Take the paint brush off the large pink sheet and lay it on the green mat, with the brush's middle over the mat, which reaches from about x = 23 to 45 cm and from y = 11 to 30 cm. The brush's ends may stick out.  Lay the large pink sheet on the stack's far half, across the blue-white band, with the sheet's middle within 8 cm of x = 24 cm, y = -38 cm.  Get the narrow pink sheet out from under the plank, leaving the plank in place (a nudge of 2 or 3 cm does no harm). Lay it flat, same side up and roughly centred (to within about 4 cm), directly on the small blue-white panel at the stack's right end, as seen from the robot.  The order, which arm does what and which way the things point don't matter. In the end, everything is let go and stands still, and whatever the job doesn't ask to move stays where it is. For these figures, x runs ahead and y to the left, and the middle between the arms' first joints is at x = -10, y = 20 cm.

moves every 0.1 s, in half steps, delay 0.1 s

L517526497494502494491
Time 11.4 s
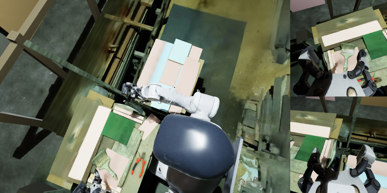C574 R463767331418556515517498599121e585763307 L413764196435559548560500580121e527756156

L534552494490504487491
L543564493488506484494
L542562492488506484490
L542564492487506482491
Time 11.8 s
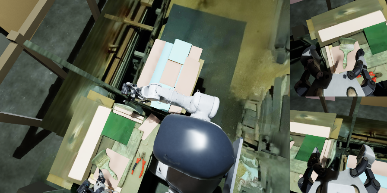C574 R463767331418556515517498599120e585763307 L418772195441566546561500579112e529756155

L542564492487506482494
L540564493486506485490e514488473
L542564492486506485491e514486469
L544564492488506484494
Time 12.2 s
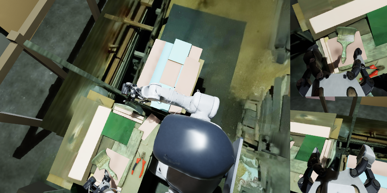C574 R463767331418556515517498599120e585763307 L427785193452577541565500576099e532755151

L544564492488506484490
L542564492487506482491
L540560493488506484494
L525538495492504491500e501490478
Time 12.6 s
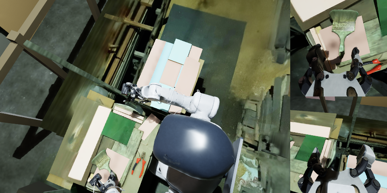C574 R463767331418556515517498599120e585763307 L435798192462585536568499574088e534753148

L521530497493502492491e499488475
L520530495493502492491
L521532497495504491494
L516526495496502493500
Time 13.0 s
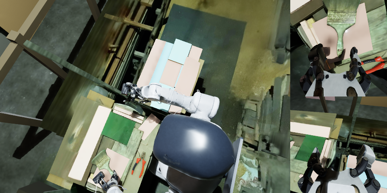C574 R463767331418556515517498599120e585763307 L439804191468589533569498572079e534752145

L514520496495502496500
L512516497495502496500e496490481
L511516498e492488479
L510514497498502497500
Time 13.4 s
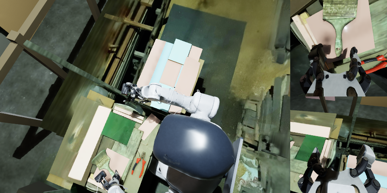C574 R463767331418556515517498599120e585763307 L442808191471591531570498572079e534751144

L512516497497502495500
L511514498
L506508499
L502504499
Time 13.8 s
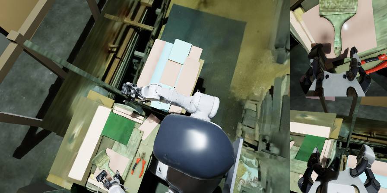C574 R463767331418556515517498599120e585763307 L443810190473592530570498571079e534750142

hold
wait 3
L500506500
L500512500
L500512500499500498500
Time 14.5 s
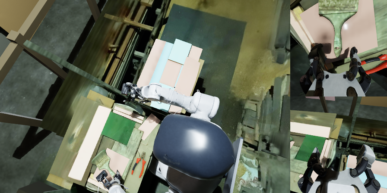C574 R463767331418556515517498599120e585763307 L444811190473592530570498571079e534750142

L500512500
L498512501
L500512500e492494491
L500512500e491494489
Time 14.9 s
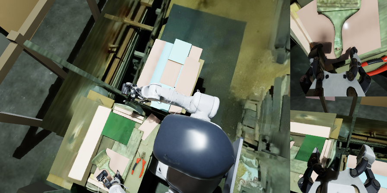C574 R463767331418556515517498599120e585763307 L443814190474592529570498571079e533750143

L501514497
L502514499
L500512500
L500512500
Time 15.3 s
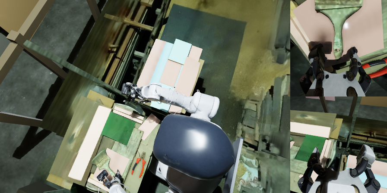C574 R463767331418556515517498599120e585763307 L443816190474592529571498571079e533750141

L501512502
L501512502
L500500500
L500500500500500500500
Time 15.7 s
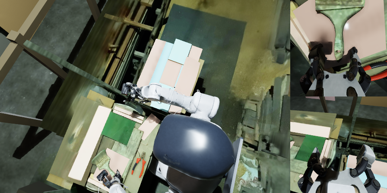C574 R463767331418556515517498599120e585763307 L443817190473592529571498571079e532750142

hold
hold
L502502499500500500460
L502502499500500500460
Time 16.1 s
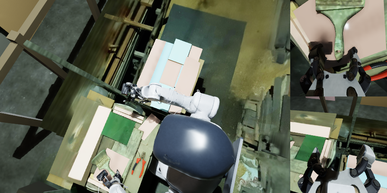C574 R463767331418556515517498599120e585763307 L442817190472592529571499571073e532750142

L504502500499500498460
L507504500501500497460
L507506500501500497460
L505506501499500498460
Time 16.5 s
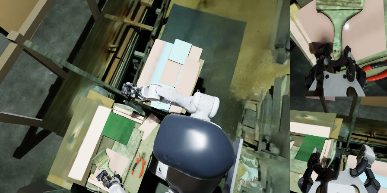C574 R463767331418556515517498599120e585763307 L442817190472591529571499571043e532750142

L504506500499500498460
L506506499
L506504499
L504504500
L504506500
L506506499
L506504499
L504504500
L504506500
L508470509
L511434519
L512420548504498502490
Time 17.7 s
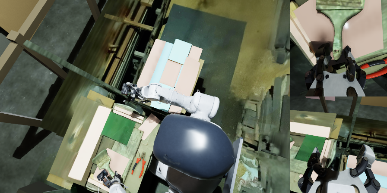C574 R463767331418556515517498599120e585763307 L444814191474592528571498571043e532750142

L516430570
L525462581
L521480578e485504509
L523492575e481504504
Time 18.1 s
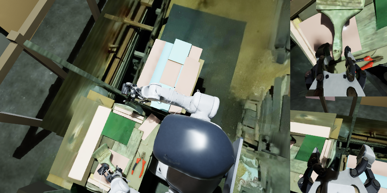C574 R463767331418556515517498599120e585763307 L448803203472592529569498572043e533752145

L510492545
L512494548
L517496560501498502490
L525494578e483510522
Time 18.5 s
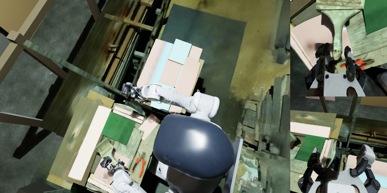C574 R463767331418556515517498599120e585763307 L451803214472592528569499572043e530753147

L514494547e479500503
L510494545
L514494559
L524494576503498501490
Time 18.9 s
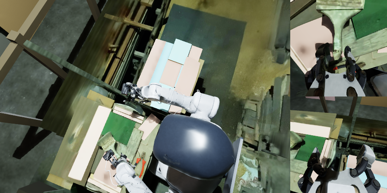C574 R463767331418556515517498599120e585763307 L454803222472592529569499572043e528754149

L514496547
L517496548e478504513
L516498558e472506524
L522496573
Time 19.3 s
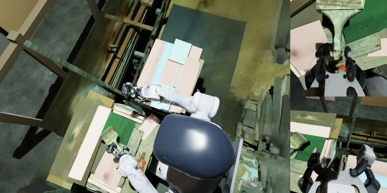C574 R463767331418556515517498599120e585763307 L458803234471591529568498574043e526756155

L513496546
L513506546
L515516554
L523518566
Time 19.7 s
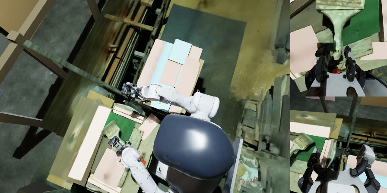C574 R463767331418556515517498599120e585763307 L462804246471591529568499573043e524758162

L512508540
L505518520e490500506
L500530512e492498498
L502534508
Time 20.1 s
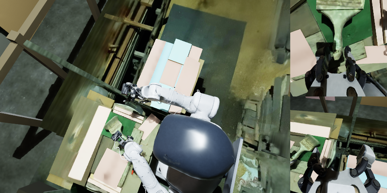C574 R463767331418556515517498599120e585763307 L464808253471591530568498573043e523759167

L501526506
L501518509
L502516508
L501510506
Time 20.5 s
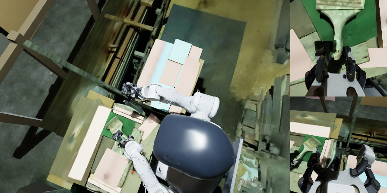C574 R463767331418556515517498599120e585763307 L465813254471591529569498573043e523759168

L499508503
L499510503
L501512502
L502512503
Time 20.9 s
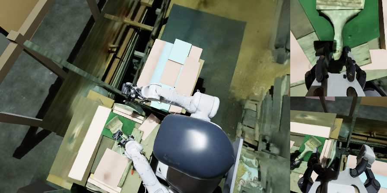C574 R463767331418556515517498599120e585763307 L465816254471591529568499573043e524759168

L502506503500498500524
L502502503500500500524
L501500502502500499520e494498494
L500500500502500499505
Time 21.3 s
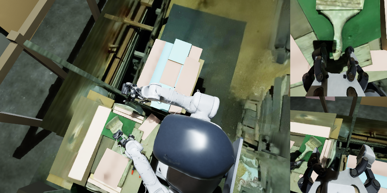C574 R463767331418556515517498599120e585763307 L465817255471591529568498573063e524759168

hold
hold
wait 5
L491460493498502501500
L486420488498504501500
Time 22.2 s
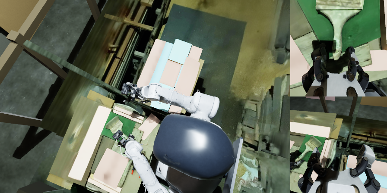C574 R463767331418556515517498599120e585763307 L465816254471591529568498573065e522759167

L462432479495518503494
L447468466488532503494
L435490453484534505489
L432494452486532504492
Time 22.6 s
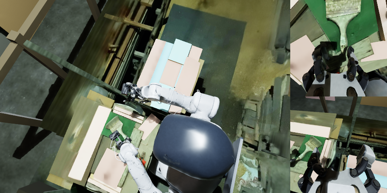C574 R463767331418556515517498599120e585763307 L460806251475593529578501563061e515757165

L454498465489520502495e447476473
L452498466490520503493e445472474
L447500462488530503494
L455500466489520502500
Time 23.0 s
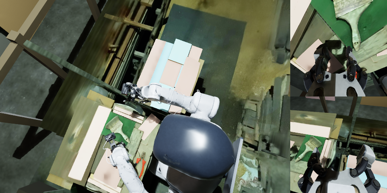C574 R463767331418556515517498599120e585763307 L451806244480594527589506546052e504752160

L456500468491520501493
L449500461488528500493e446462479
L455500466490518503495e452462477
L454498465489520504493
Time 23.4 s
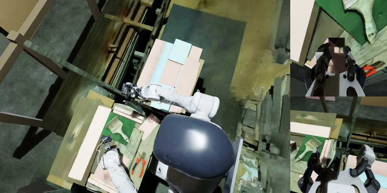C574 R463767331418556515517498599120e585763307 L440806236484596523596510527042e494746156

L453502460487532501493
L455498466489520502500
L456498468491520501493
L453500463488530500494e458460492
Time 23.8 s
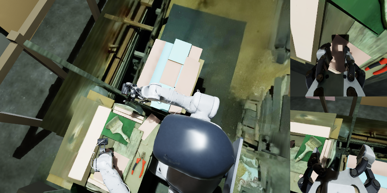C574 R463767331418556515517498599120e585763307 L432806229486597518599512509035e487740155

L456500465490518503500e462460490
L455502464490520503493
L452508459487532501493
L461504465489520502495
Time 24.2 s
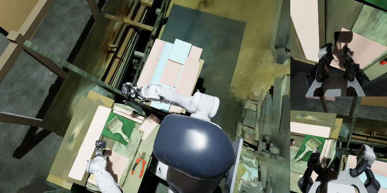C574 R463767331418556515517498599120e585763307 L424806223489598514598513489027e481734154

L469512474491516501493e473470505
L472522472491524501493e471466506
L466520462488522503500
L478520474489516502493
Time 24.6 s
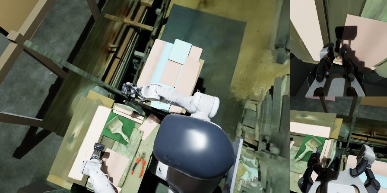C574 R463767331418556515517498599120e585763307 L417809217489599510595513472019e476729155

L486520485493514500494
L491518489495512499500e481474507
L490514487496508500500e480472505
L489510486494508501500
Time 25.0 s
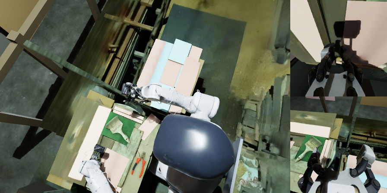C574 R463767331418556515517498599120e585763307 L414813214490599507592511463013e473726157

L492510486496508500500
L495510491497506499500
L495512491496506500500e483478507
L494508494496506500500e482472508
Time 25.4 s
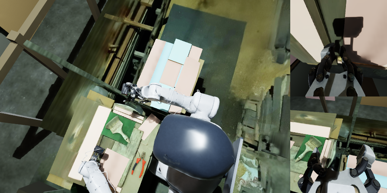C574 R463767331418556515517498599120e585763307 L413815212490599505590511458013e471723158

L493502492
L497500495
hold
hold
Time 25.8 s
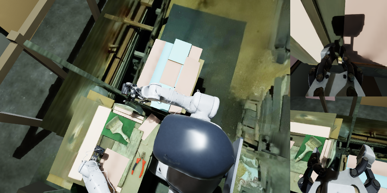C574 R463767331418556515517498599120e585763307 L412815211490599504589510456013e469720159

hold
L498506501
L499510505
L500510507
L501512506e488484512
L500514504502500499500e487480513
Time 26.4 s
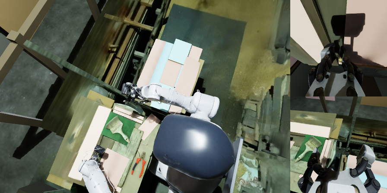C574 R463767331418556515517498599120e585763307 L412817212490599504590510457013e469721160

L496508500
L496506500
L499508503
L499510503e490486511
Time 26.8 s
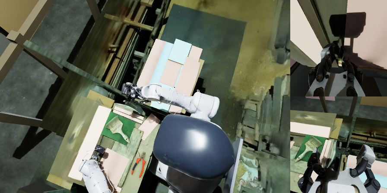C574 R463767331418556515517498599120e585763307 L412819213491599504590510457013e467718162

L501512502e489484513
L496508498
L497508499
L500510500
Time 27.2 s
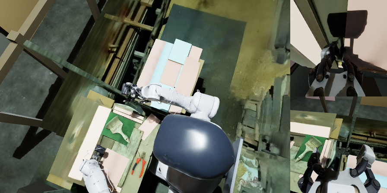C574 R463767331418556515517498599120e585763307 L412821213491599504590510457013e466717164

L500512500
L502514499e494492513
L500500500
L500500500500500500500
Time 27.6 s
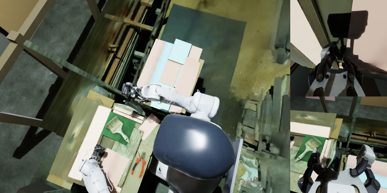C574 R463767331418556515517498599120e585763307 L410821213490599505590511457013e466716165

hold
hold
L510502497
L517504493
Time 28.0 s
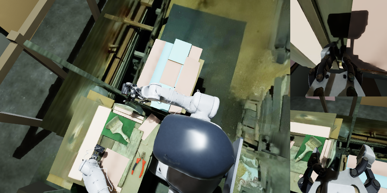C574 R463767331418556515517498599120e585763307 L411821213490599506590512457013e465715165

L524504490
L530502487
L533502485
L533504485
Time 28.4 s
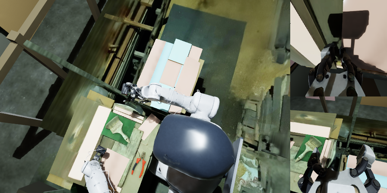C574 R463767331418556515517498599120e585763307 L414821211489599506590512458012e466714160

L532504488
L534504487
L533504485e502486480
L528504488e501486486
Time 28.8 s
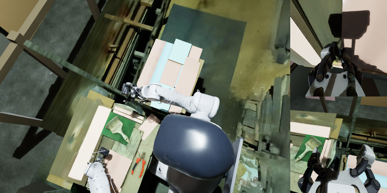C574 R463767331418556515517498599120e585763307 L419821209489599506590513458012e467713155

L525504487
L517504490
L515504491
L515504491
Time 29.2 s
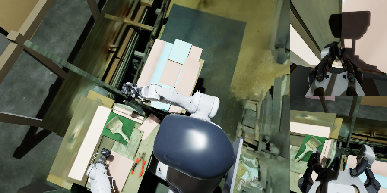C574 R463767331418556515517498599120e585763307 L423821207489599506590512458012e468711152

L518504492
L520504491
L515504494
L511506496
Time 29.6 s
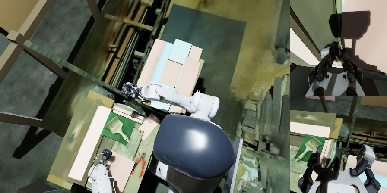C574 R463767331418556515517498599120e585763307 L425820206489599506590512458012e469711150

L508506498
L507506496
L507506496
L508506498
L508506498
L507506496
L508506498
L512466493505500513500
L514426489512500528500
L534436480515500529506
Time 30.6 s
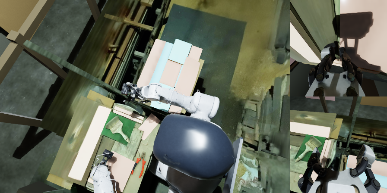C574 R463767331418556515517498599120e585763307 L426816205482598508589519459012e471709145

L553464476514500527506
L566486466509502520500
L571494463508502518500
L566496463509500520500
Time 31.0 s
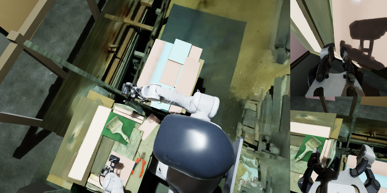C574 R463767331418556515517498599120e585763307 L434808199463591517583541461017e480703130

L574500461508500518500
L553502471506500510500
L553502471506500510506
L553494468508500518506
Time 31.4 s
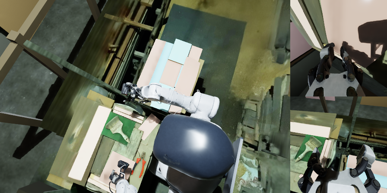C574 R463767331418556515517498599120e585763307 L445807193451584523576554465018e489700122

L572502457507498517500
L552504469503498510500
L552504469503500510500
L555494467509500520500
